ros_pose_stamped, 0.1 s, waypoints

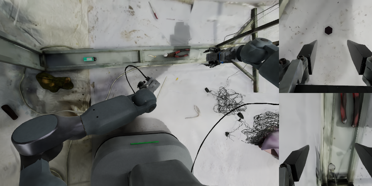R 528 -415 152, 15 3 -99, 97 17 15, 73. L 363 -35 84, 26 -22 -94, -62 -79 1, 46. Camera 338 141 859, -3 -18 -98, -1 -98 18
right_pose: {position: {x: 0.5281, y: -0.4148, z: 0.1523}, orientation: {x: 0.642, y: 0.763, z: 0.061, w: 0.048}}
right_gripper: {position: 0.0729}
left_pose: {position: {x: 0.3629, y: -0.0349, z: 0.0845}, orientation: {x: 0.932, y: -0.321, z: 0.160, w: 0.061}}
left_gripper: {position: 0.0458}

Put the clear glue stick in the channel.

right_pose: {position: {x: 0.5273, y: -0.4141, z: 0.1523}, orientation: {x: 0.642, y: 0.763, z: 0.056, w: 0.049}}
right_gripper: {position: 0.0736}
left_pose: {position: {x: 0.3141, y: -0.1189, z: 0.0741}, orientation: {x: 0.954, y: -0.245, z: 0.161, w: 0.068}}
left_gripper: {position: 0.0461}
